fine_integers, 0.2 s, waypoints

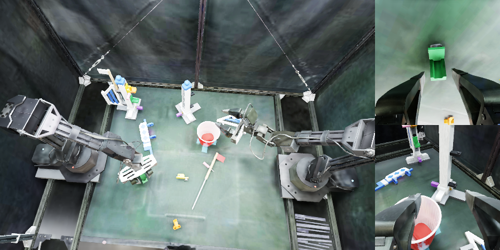R 184 -101 179, 44 87 -21, 89 -45 1, 60. L -65 200 35, -15 -11 -98, 59 -81 0, 37. Camera -229 14 984, 42 2 -91, 8 -100 1
18421,-10113,17863,-17292,-10713,-14068,6028,-6453,20026,3533,29226,9547,-2797,3743

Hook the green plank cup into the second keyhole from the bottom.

18478,-10137,17833,-17435,-10740,-13998,6080,-6833,19831,1763,29229,9518,-2847,3848
